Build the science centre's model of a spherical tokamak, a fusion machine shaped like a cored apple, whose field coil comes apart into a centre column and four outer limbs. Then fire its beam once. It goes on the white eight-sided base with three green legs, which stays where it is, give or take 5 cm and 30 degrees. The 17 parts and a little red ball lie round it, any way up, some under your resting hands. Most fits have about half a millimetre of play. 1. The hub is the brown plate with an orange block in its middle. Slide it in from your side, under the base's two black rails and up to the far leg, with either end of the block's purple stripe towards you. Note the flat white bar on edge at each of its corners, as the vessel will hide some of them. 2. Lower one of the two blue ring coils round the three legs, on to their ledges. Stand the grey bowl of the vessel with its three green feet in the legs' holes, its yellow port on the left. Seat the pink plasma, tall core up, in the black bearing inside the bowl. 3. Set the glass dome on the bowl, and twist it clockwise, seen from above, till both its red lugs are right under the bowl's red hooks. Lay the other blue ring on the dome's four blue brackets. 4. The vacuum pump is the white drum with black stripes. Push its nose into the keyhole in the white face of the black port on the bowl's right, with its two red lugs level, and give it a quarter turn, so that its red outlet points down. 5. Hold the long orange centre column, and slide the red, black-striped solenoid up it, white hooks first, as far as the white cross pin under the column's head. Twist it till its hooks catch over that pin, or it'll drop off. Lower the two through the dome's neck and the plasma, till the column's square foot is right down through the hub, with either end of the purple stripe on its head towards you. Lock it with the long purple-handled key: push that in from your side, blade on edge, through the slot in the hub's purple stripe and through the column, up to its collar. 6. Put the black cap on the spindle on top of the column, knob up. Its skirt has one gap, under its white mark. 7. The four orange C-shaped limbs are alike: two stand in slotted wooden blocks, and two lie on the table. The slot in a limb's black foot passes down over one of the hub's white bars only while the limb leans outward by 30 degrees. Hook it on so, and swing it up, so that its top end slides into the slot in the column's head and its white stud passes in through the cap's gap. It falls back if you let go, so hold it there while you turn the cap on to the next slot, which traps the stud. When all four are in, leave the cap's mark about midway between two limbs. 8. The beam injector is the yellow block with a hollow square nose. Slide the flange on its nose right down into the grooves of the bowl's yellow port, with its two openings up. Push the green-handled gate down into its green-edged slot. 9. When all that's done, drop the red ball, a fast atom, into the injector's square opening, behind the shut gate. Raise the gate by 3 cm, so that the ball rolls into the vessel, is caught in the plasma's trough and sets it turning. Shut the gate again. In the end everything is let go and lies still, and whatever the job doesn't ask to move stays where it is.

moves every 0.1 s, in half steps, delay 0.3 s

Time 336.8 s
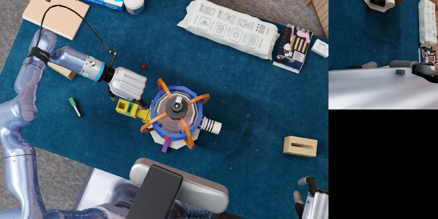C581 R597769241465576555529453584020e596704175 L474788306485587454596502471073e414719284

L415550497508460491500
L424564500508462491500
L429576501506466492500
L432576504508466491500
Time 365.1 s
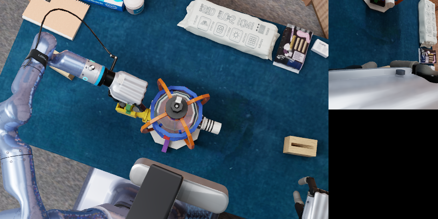C581 R597769241465576555529453584021e596704175 L476788301487586451595496468018e414720284

L502500499500500500492
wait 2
L500488500
L502478499
L503482501
L502494499
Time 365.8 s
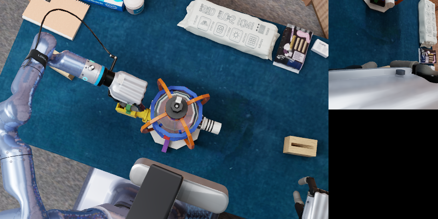C581 R597769241465576555529453584021e596704175 L476788301487586451595496468013e414719284

hold
hold
L502476499
L502454499
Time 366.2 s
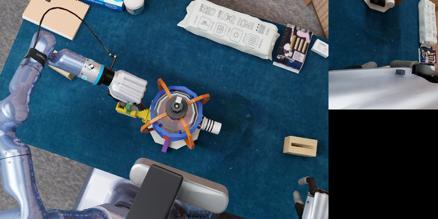C581 R597769241465576555529453584021e596704175 L476785301487586451595496468013e413717284

L503466501
L502490499
hold
hold
hold
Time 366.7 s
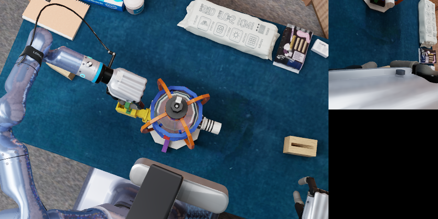C581 R597769241465576555529453584021e596704175 L476780301487586451595497468013e412713284

hold
hold
hold
hold
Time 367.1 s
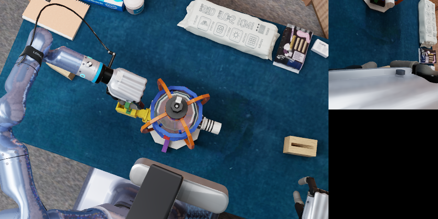C581 R597769241465576555529453584021e596704175 L476780301487586451595497468013e412713284

hold
hold
hold
hold
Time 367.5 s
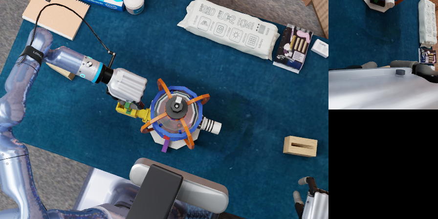C581 R597769241465576555529453584021e596704175 L476780301487586451595496468013e412713284

hold
hold
hold
hold
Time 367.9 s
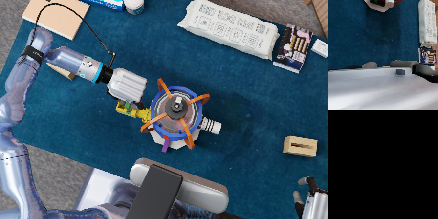C581 R597769241465576555529453584022e596704175 L476780301487586451595496468013e412713284

hold
hold
hold
hold
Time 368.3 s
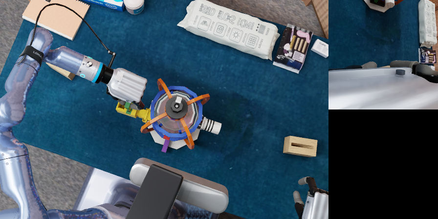C581 R597769241465576555529453584022e596704175 L476780301487586451595496468013e412713284

hold
hold
hold
hold
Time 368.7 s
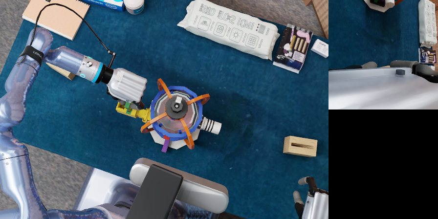C581 R597769241465576555529453584022e596704175 L476780301487586451595496468013e412713284

hold
hold
L500514500
L500524500
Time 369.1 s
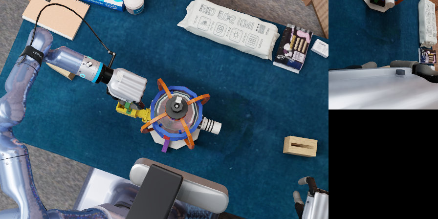C581 R597769241465576555529453584022e596704175 L476780301487586451595496468013e412713284

L500526500
L499516503
L498514501
L498516501
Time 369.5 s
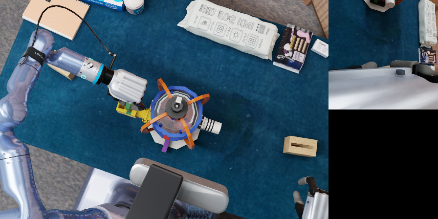C581 R597769241465576555529453584022e596704175 L476782301487586451595496468013e413715284

L499518503
L499516503
L498516501
L498518501
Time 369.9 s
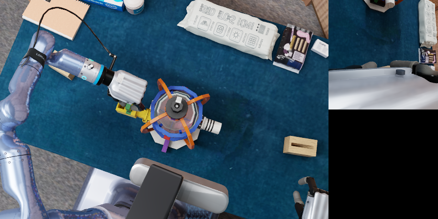C581 R597769241465576555529453584022e596704175 L476785301487586451595496468013e413718284

L498512501
L499506503
L499504503
L498504501
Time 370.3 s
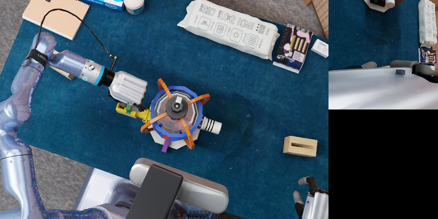C581 R597769241465576555529453584022e596704175 L476788301487586451595496468013e414720284

hold
hold
hold
hold
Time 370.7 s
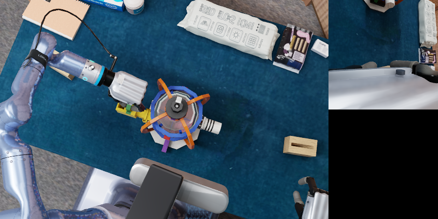C581 R597769241465576555529453584022e596704175 L476788301487586451595496468013e414720284

hold
L498502501501500502522
L498502501501500502522
L498502501500500500512
hold
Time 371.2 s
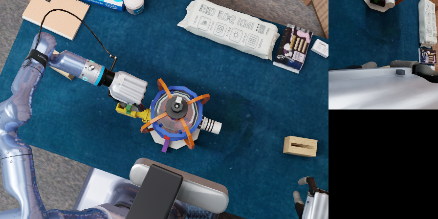C581 R597769241465576555529453584022e596704175 L476788301487586451595496468014e414720284

hold
hold
hold
L501494504
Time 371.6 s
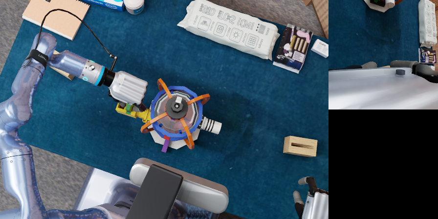C581 R597769241465576555529453584022e596704175 L476788301487586451595496468023e414720285

L503488508
L506470517
L506456523
L475458521504480492500
L445466512504462488500
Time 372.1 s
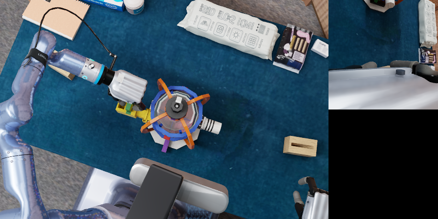C581 R597769241465576555529453584022e596704175 L476786302487586450595496468024e412718284

L428474495495456487500
L433478485494458483500
L429480490497454484500
L429480490497454484500
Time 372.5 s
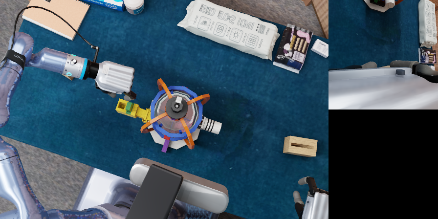C581 R597769241465576555529453584022e596704175 L467778307503588452599490489024e399709278

L431478490497456484500
L430478492497456484500
L430476494497454484500
L430478494497454484500
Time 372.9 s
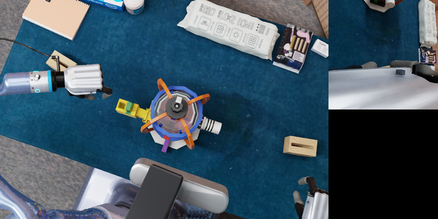C581 R597769241465576555529453584022e596704175 L453775306525586456596481518024e383702266

L430476494499456484500
L431476496501456483500
L431474496501456483500
L431476496499456484500
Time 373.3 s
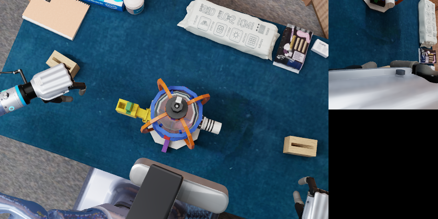C581 R597769241465576555529453584022e596704175 L437771306547582468582472549024e374698251

L430474499499456485500
L430474499501456485500
L438476498501460485500
L446480497502464487500
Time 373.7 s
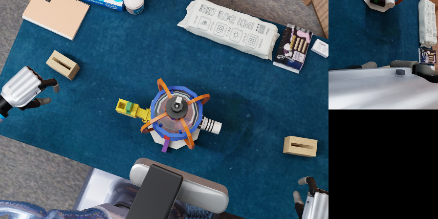C581 R597769241465576555529453584022e596704175 L421767306563576486559464573024e370696240

L466484499501476491500
L481488500500486494500e501496497
L492492503501494497500
hold
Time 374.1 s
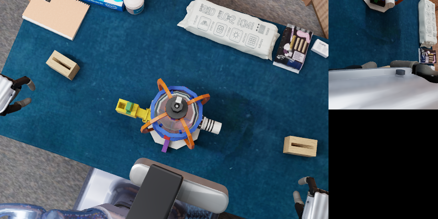C581 R597769241465576555529453584022e596704175 L408763305571570506533460586024e368695233

hold
hold
hold
hold
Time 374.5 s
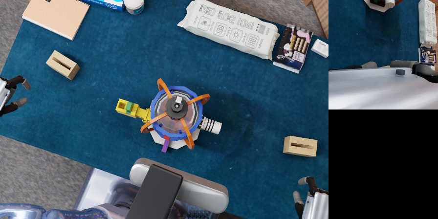C581 R597769241465576555529453584022e596704175 L406762305572569509528459587024e369694232

hold
hold
hold
hold
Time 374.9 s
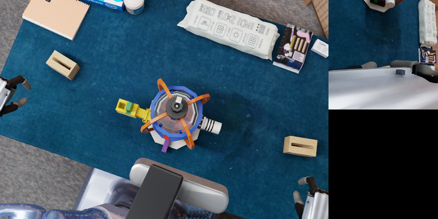C581 R597769241465576555529453584022e596704175 L406762305572569509528459587024e369694232

hold
hold
hold
hold
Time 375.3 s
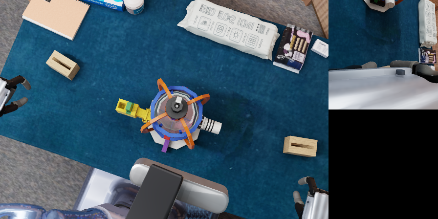C581 R597769241465576555529453584022e596704175 L406762305572569509528459587024e369694232

done
